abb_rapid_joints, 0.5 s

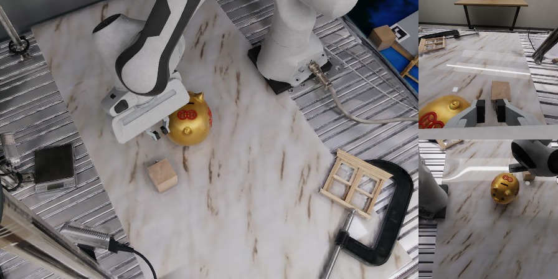R joints 16 11 -11 -139 53 133 -92, 450 106 163, -9 54 -84, 99 16 0, 14. Camera 576 518 985, -24 -37 -90, -87 48 4
MoveAbsJ [15.8,11.1,-10.7,-139.5,53.1,133.4,-92.1], vmax, fine, tool0;
g_MoveTo 13.7;

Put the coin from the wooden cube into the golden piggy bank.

MoveAbsJ [22.4,8.4,-13.7,-142.7,30.7,147.7,-67.7], vmax, fine, tool0;
g_MoveTo 78.0;
